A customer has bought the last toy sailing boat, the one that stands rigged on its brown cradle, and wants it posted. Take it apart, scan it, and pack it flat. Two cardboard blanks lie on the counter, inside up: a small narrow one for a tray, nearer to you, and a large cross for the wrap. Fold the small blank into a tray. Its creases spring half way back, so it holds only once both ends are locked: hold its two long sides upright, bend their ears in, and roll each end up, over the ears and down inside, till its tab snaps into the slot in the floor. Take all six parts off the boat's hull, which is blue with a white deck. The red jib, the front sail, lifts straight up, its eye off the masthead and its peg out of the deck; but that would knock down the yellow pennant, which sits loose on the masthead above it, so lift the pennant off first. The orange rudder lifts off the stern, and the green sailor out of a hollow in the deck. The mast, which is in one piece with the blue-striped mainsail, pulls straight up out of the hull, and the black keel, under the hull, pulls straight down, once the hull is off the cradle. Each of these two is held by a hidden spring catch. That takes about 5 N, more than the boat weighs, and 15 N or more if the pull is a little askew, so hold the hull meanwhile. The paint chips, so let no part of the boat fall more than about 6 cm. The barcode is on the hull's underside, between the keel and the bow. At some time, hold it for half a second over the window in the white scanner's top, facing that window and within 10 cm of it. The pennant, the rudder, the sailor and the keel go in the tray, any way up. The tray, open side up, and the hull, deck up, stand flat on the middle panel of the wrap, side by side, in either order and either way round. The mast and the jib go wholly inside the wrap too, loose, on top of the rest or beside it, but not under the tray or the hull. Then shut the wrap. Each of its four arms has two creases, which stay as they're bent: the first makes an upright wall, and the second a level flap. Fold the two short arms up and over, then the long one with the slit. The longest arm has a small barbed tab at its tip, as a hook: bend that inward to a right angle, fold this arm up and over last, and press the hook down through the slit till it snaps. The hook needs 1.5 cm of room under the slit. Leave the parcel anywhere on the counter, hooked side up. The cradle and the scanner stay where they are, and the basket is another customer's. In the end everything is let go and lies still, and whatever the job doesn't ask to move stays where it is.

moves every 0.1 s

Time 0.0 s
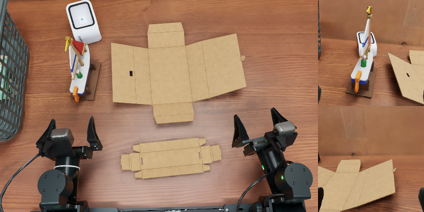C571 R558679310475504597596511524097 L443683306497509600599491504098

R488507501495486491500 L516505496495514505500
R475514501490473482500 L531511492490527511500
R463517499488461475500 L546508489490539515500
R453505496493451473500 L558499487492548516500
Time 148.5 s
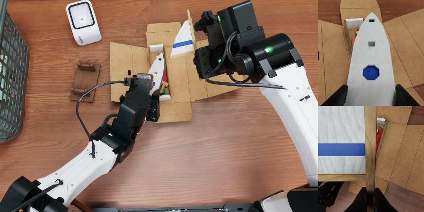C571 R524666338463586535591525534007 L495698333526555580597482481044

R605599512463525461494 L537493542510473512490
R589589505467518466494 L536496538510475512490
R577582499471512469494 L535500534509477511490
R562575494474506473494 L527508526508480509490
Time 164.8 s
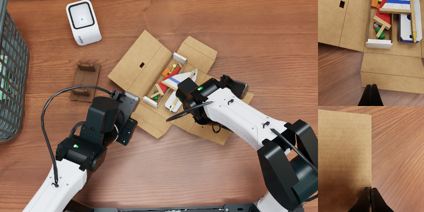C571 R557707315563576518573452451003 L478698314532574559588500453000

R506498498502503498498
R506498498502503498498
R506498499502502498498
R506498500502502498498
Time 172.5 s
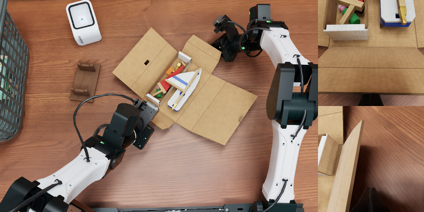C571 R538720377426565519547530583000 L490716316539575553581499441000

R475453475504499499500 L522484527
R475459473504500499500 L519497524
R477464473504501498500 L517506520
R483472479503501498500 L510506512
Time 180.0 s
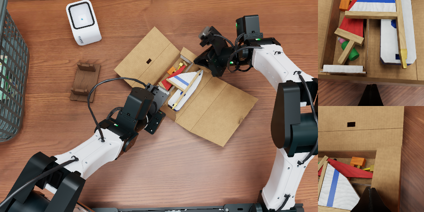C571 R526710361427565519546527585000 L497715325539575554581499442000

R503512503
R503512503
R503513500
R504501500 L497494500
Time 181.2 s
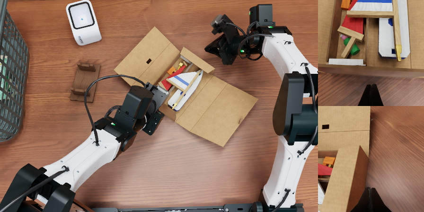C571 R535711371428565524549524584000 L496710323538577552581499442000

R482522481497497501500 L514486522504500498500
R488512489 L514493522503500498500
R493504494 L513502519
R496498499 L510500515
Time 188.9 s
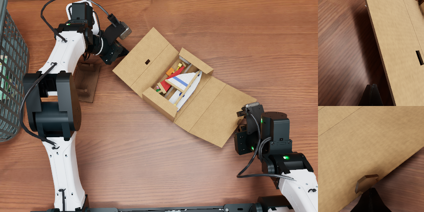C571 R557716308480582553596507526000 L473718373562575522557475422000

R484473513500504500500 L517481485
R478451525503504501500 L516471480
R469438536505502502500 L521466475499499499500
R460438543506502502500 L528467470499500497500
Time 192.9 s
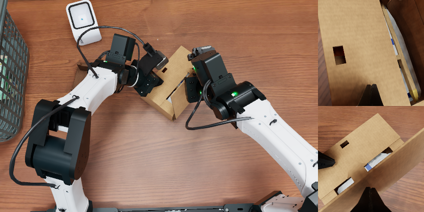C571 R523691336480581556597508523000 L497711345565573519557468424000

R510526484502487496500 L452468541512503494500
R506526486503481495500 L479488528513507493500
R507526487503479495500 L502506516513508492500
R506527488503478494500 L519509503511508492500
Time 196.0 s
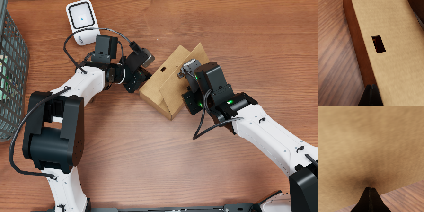C571 R519703336468580551584499554000 L492716350570567524553474419000

R489472521501512506500
R489471527501518507500
R492485533500522506500
R494497538499524505500
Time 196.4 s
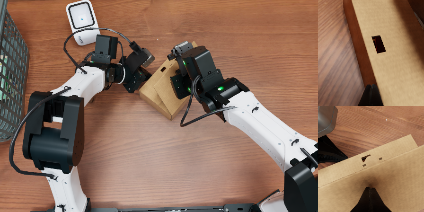C571 R510694345466575557589505546000 L492716350570567524553474419000

R500512538498523504500
R503519536499522504500
R507524529499517502500
R510527523499513500500
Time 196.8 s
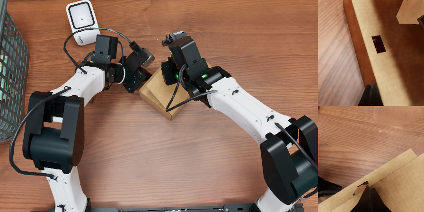C571 R506699355470574560594510534000 L492716350570567524553474419000

R511526516499510499500
R512524511499509498500
R514517507499508497500
R515511504499507497500
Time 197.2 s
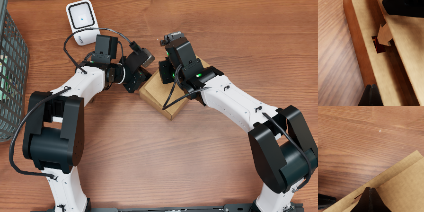C571 R504704358471574561594511532000 L492716350570567524553474419000

R516508503499507497500
R516508503499507497500
R516507503499507497500
R516508502499507497500
R514507502499506498500
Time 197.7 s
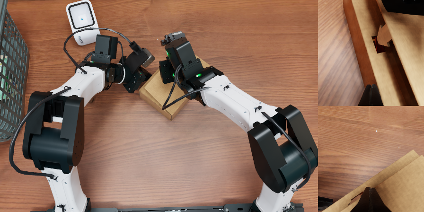C571 R505704359473574562595509530000 L492716350570567524553474419000

R511506500498504498500
R507506498498502499500
R505505498
R505505498
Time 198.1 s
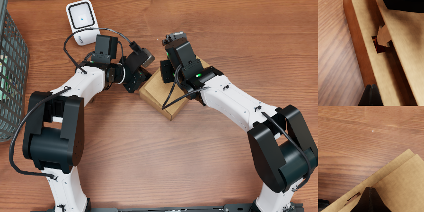C571 R506705359475574563596509528000 L492716350570567524553474419000

R504505498
R504505498
R502503498
R501502498
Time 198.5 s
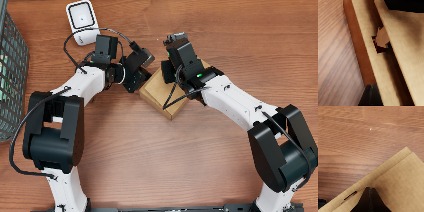C571 R507705359476574562596509527000 L492716350570567524553474419000

R500502498
R500502498
hold
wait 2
R498504500 L499498500
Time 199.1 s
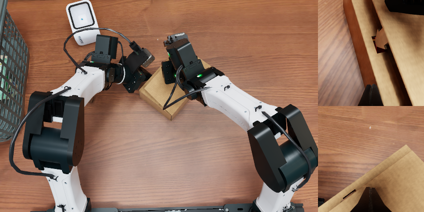C571 R507706359476575562596509527000 L492716350570567524553474419000

R497507501 L499496501
R497510502 L500496500
R496512502 L501495501
R496512501 L501495501
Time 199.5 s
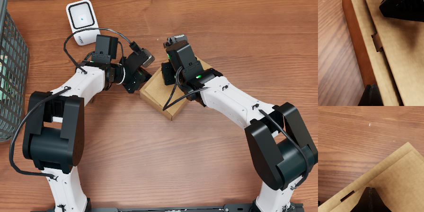C571 R507708359476575562596509527000 L492716350570567523553473419000

R497511501 L501495501
R497513500 L501495501
R498514499 L501495501
R498515499 L501496501
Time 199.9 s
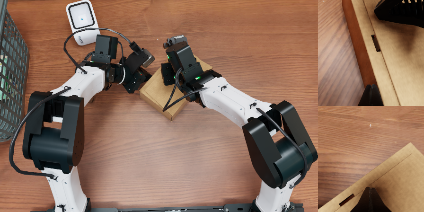C571 R507710359475574563596509527000 L492716350570567523553473419000

R498512499 L501496501
R499512498 L501496501
R499512497 L501496501
R499512497 L501496501
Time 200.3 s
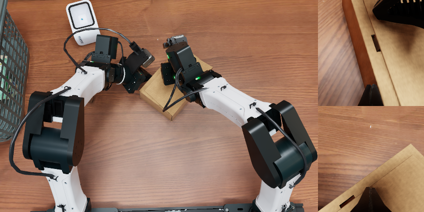C571 R507710360475573563596509527000 L492716350570567523553473419000

R499512497 L501496501
R499512497 L501496501
R499512497 L501497501
R500511496 L500498501
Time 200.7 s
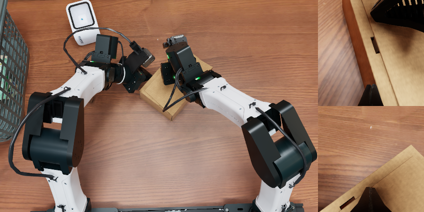C571 R507710360475573564596509527000 L492715350570567524553474419000

R500512496
R500511496497500498500
R500511496497500498500
R500511496
R500511496
R501511497
R501501497 L493499506
R501491496 L487499511
R502472495498500499514 L479486516
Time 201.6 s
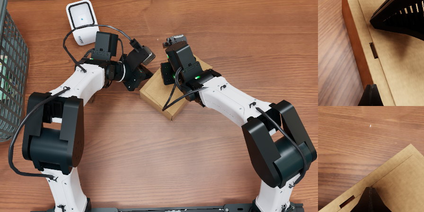C571 R507710360476574563596509527000 L492713351571567523552474419000

R504454495500500500506 L472477519
R519447485503500502511 L466473509501498501514
R530441479507500504507 L466471497502499501511
R543438472509500505521 L470472474502499501524
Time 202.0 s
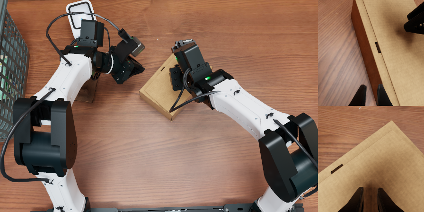C571 R516705350480580556597507524018 L485702351571567522552471420015

R547441467509499504516 L472468463504500501516
R548448463509497503523 L472472450502500501525
R547453461508496503516 L471479447500500501518
R542456465508496503518 L474487453499499501520
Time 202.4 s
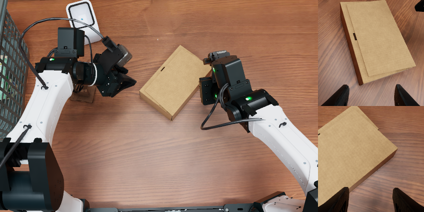C571 R535695336481580557597508521048 L478687335571566524552474418047

R536458469509495503512 L477491459499499501512
R523464479509495502510 L482499470498500501510
R514469486508494502500 L485504479497500501505
R504475495507495501500 L488511489497500501500
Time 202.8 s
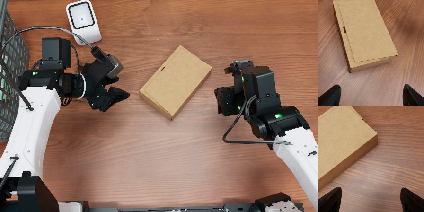C571 R545690329480579558597509522060 L475681327571565525551475418059

R500478498507496501500 L490515494497499501500
R498479501507496501500 L491515496497499501500
R498479501507497502500 L492515496496498501500
R498478501507497502500 L492514497496498501500
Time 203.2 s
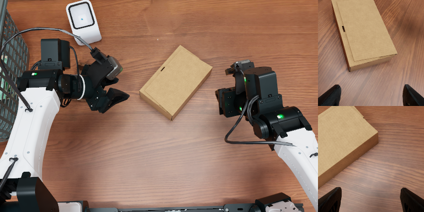C571 R545690328479579558597509524060 L474682326572565524551475417059

R499478501507498501500 L492514497496498501500
R499481502506498501500 L493512498497499501500
R499487503504499501500 L495509499
R499491503503499501500 L497507499
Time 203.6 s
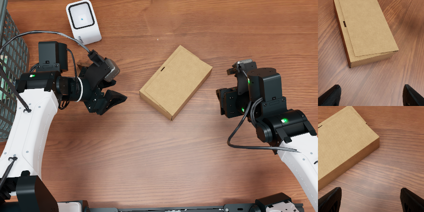C571 R545687328477576560596509526060 L473683325571566524552475418059

R499492503 L499506499
R499493503 L499506499
R499494503 L499505500
R500495503 L499504500
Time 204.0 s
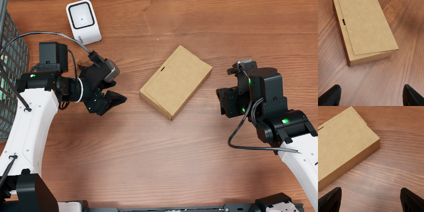C571 R545686328476576561596509526060 L473684325571566523551474418059

R500496503 L499502501
R500497502
R500498501
hold
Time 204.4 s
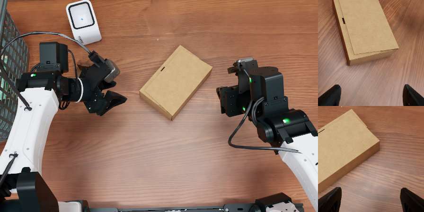C571 R545685328476575562596509526060 L472685325571566523551473419059

hold
hold
hold
hold
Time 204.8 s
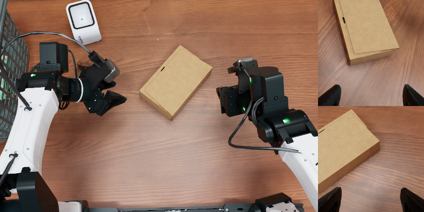C571 R545685328476575562596509526060 L472685325571567523552473419059

hold
hold
hold
hold
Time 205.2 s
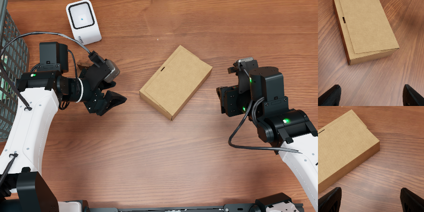C571 R545685328476575562596509526060 L472685325571567523552473419059

hold
hold
hold
hold
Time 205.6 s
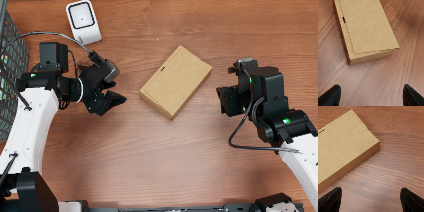C571 R545685328476575562596509526060 L472685325571567523552473419059

done
